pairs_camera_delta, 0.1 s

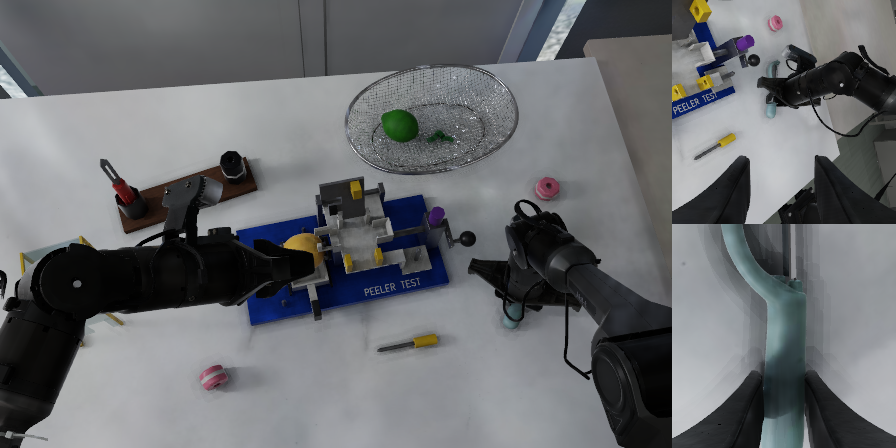R 292 122 902, 19 48 86, 88 31 -37, 22. L -48 42 593, 75 -4 66, 65 -8 -75, 36. Camera 893, 0 -41 -91

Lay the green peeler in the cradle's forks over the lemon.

R: position x=-2 y=-19 z=-37 rotation rx=+0.8 ry=-0.6 rz=-0.2 grip=-22 | L: position x=+0 y=+0 z=+0 rotation rx=+0.0 ry=+0.0 rz=-0.1 grip=-1
